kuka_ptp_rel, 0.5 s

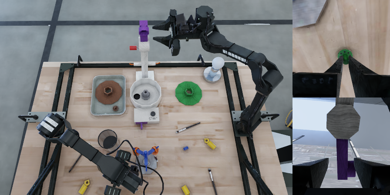R joints -48 103 85 17 -49 -5, 292 -28 369, -3 100 0, -100 -3 -8, 48. L joints -32 123 91 -59 0 -17, -214 129 30, 0 0 -100, -97 26 0, 9. Camera -294 4 1020, 42 1 -91, 0 -100 -1

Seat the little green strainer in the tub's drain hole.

R: GRIP(48.5)
L: PTP_REL {A1 -0.12, A2 -4.91, A3 5.75, A4 -8.44, A5 -0.10, A6 0.00}
L: GRIP(0.0)
